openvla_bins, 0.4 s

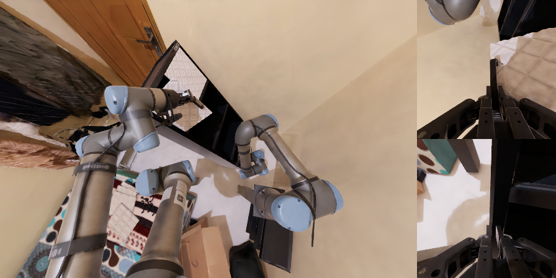R 282 250 1174, -43 42 80, 7 -87 49, 11. L -77 -189 555, 57 -27 77, -76 19 62, 13. Camera 1598, -10 -33 -94

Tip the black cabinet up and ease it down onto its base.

129 129 128 128 128 128 30 132 128 127 128 125 128 0
